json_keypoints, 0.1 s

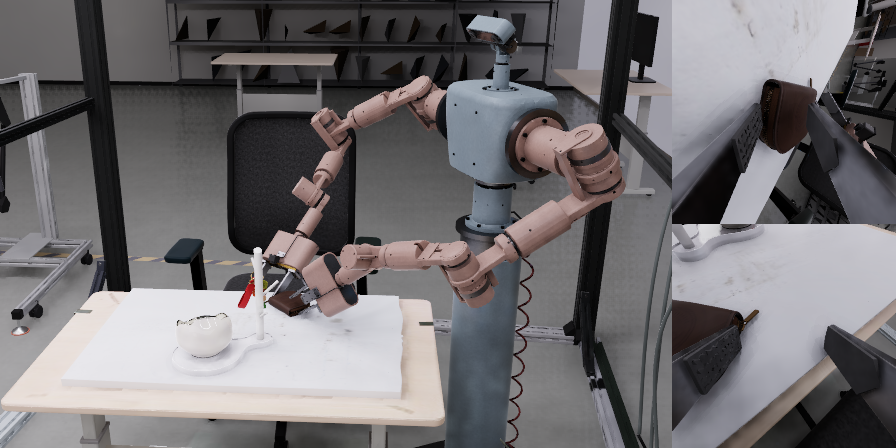R 553 -280 19, 67 40 -62, 51 -86 0, 82. L 495 -137 34, 41 -67 -62, 32 -53 78, 43. Camera 1022 1619 933, -32 -88 -34, -94 34 0
{"right": {"points": [472.3, -328.5, 92.9, 527.0, -236.6, 18.4, 579.4, -323.9, 18.7]}, "left": {"points": [446.4, -56.5, 108.5, 505.5, -153.5, 58.7, 485.1, -120.3, 9.4]}}

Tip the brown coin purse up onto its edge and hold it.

{"right": {"points": [474.2, -330.6, 93.4, 528.3, -238.2, 18.9, 581.0, -325.5, 18.8]}, "left": {"points": [446.4, -58.7, 108.7, 505.7, -155.5, 59.1, 485.9, -122.8, 10.2]}}
